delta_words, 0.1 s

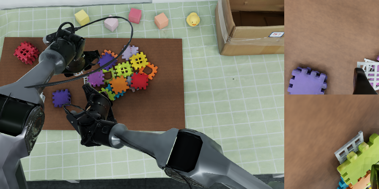R -119 929 335, 3 75 67, -53 -55 64, 0. L -195 888 405, -10 98 16, 91 2 40, 27. Camera 971, 0 94 34, 100 0 0

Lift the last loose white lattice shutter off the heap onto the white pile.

R left 6 up 35 away 9 ccw 1 tipleft 11 L left 35 down 4 near 19 cw 5 close 11
